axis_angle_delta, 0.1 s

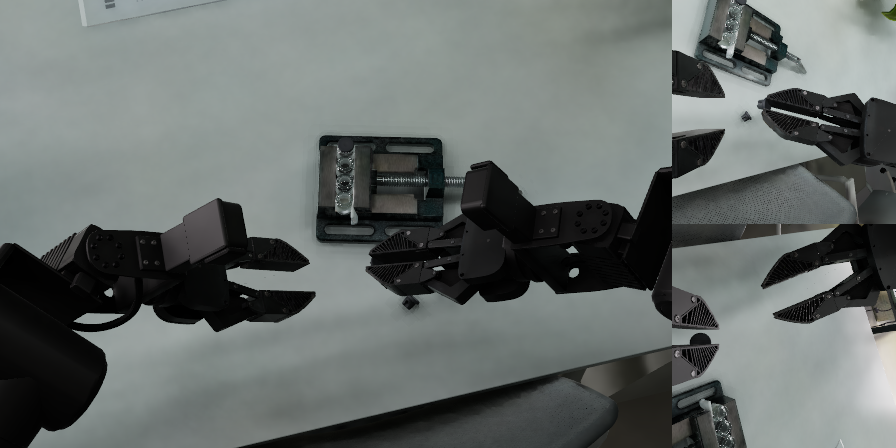R 425 -46 139, 27 75 -61, 90 -42 -13, 15. L 417 47 160, -2 -74 -68, -100 2 0, 31. Camera 158 66 1095, 31 -7 -95, -22 -97 0

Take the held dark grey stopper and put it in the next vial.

right position: 0.9 0.3 -0.4; rotation: -0.30 0.25 -0.92 6.5; gripper: 0.0
left position: -0.2 2.5 1.0; rotation: -0.45 0.42 -0.79 0.5; gripper: 3.2
